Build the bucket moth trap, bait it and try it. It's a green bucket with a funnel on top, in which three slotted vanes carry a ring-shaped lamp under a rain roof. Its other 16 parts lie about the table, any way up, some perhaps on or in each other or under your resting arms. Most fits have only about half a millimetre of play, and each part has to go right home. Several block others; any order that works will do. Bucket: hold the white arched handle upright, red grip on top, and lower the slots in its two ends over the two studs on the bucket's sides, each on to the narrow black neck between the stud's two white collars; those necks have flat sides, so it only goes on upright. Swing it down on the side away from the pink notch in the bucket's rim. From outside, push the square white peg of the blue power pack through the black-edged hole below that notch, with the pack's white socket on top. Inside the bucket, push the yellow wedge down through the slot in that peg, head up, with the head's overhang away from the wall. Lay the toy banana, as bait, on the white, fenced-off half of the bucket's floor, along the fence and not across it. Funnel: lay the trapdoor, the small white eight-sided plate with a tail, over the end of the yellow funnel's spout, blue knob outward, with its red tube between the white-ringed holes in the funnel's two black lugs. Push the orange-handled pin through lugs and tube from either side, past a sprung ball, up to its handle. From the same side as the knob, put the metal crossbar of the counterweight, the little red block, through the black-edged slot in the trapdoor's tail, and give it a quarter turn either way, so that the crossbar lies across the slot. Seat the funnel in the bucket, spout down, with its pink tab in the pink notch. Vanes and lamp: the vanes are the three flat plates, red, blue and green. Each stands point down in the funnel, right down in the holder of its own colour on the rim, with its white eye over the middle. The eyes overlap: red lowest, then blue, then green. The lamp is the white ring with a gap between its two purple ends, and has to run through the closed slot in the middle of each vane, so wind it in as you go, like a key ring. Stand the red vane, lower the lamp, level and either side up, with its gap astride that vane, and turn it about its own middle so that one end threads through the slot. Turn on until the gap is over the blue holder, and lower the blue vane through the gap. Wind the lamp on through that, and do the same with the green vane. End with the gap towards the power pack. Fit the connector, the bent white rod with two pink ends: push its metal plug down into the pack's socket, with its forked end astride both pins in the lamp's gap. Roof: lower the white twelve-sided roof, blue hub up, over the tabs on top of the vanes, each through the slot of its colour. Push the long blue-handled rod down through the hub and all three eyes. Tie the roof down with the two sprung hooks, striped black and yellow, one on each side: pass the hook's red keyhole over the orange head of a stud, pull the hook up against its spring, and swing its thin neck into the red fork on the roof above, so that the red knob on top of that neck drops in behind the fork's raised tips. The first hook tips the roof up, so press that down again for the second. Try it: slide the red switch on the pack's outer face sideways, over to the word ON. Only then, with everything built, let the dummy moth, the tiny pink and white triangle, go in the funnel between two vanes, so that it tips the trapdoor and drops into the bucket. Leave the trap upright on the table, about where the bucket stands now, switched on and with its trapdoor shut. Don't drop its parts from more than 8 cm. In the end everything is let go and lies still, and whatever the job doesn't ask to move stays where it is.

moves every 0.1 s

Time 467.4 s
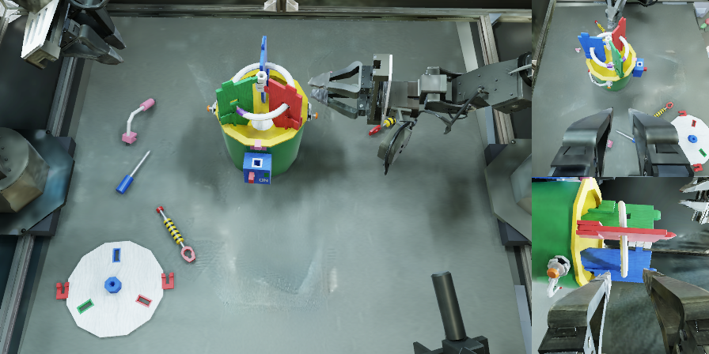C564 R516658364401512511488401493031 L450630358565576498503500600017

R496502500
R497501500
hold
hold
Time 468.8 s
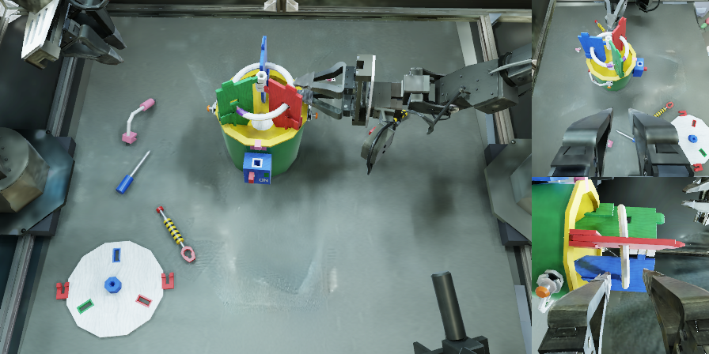C564 R509658364401511512488401494031 L450630358564576498503500600017

R492502501
R493502500
R494501501
R496501500
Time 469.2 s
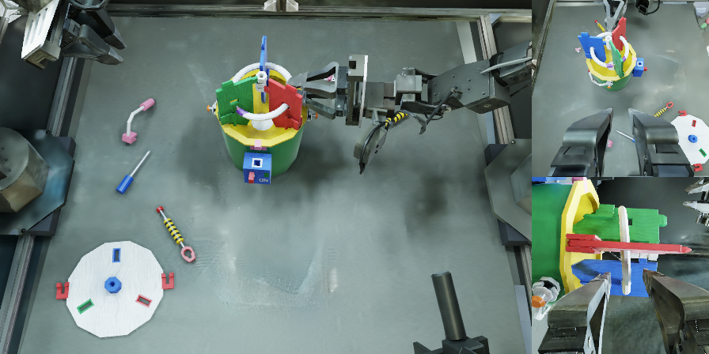C564 R507659365401511512488401494031 L450630358564576498503500600017

hold
hold
hold
hold
hold
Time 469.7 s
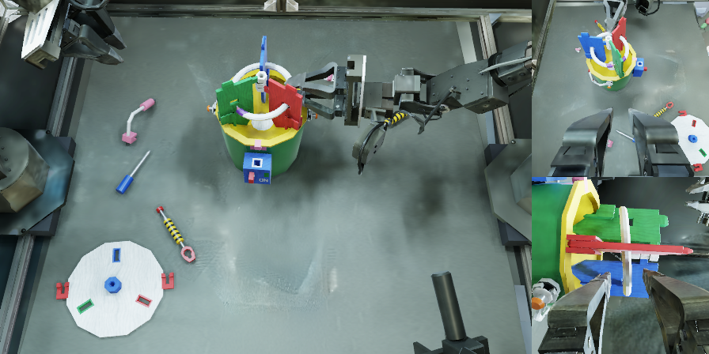C564 R507659365401511512488401494031 L450630358564576498503500600017

hold
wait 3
R500500500500500500470
R500499501500500501470
R500500501500501500484
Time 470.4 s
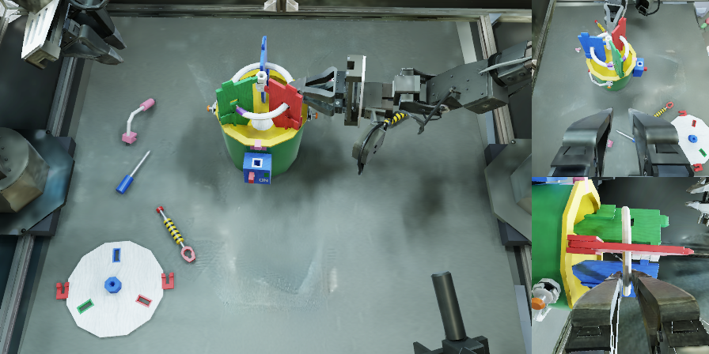C564 R507659365401511512488401494008 L450630358564576498503500600017

R500499500500500500493
R500499500500500501494
R501500500500500500494
hold
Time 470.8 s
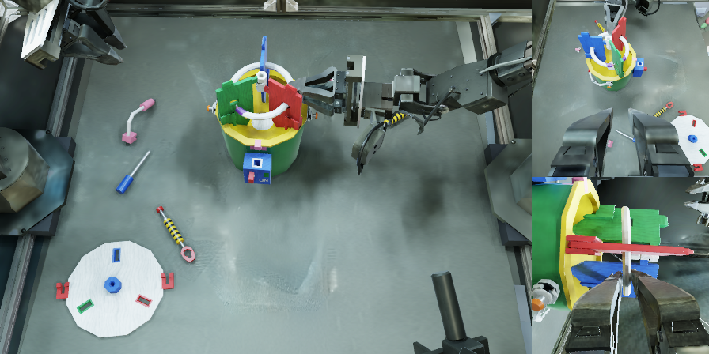C564 R507659365401511512488401494008 L450631358564576498503500600017

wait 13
R500500500498499503494
R500501501497499506494
R500503501497499506494
R500504502497499504494
